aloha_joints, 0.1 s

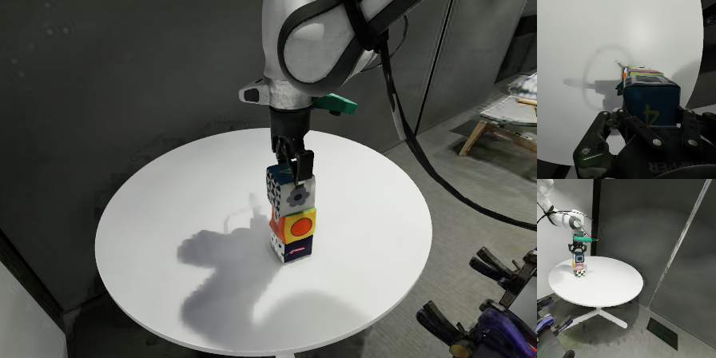R joints 16 21 5 -110 -2 132 -52, 578 226 214, 0 0 -100, -97 24 0, 70. Camera 197 529 549, 69 -45 -56, -57 -82 -5
[0.284, 0.372, 0.093, -1.927, -0.027, 2.298, -0.915, 0.80]

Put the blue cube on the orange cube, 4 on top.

[0.284, 0.361, 0.093, -1.950, -0.026, 2.310, -0.909, 0.99]
